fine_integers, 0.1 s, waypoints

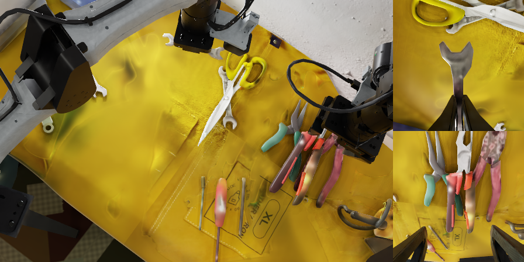R 300 -278 131, -2 6 -100, -19 -98 -6, 72. L 400 15 106, 3 -9 -100, -99 -10 -2, 8. Camera 2 -3 845, 30 -5 -95, 30 -94 14
29955,-27762,13060,-30669,2894,388,7212,40018,1463,10616,22909,-20745,1254,844

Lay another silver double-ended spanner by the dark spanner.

29934,-27800,13022,-30763,2918,543,7254,40114,1538,11535,22885,-20777,1518,0
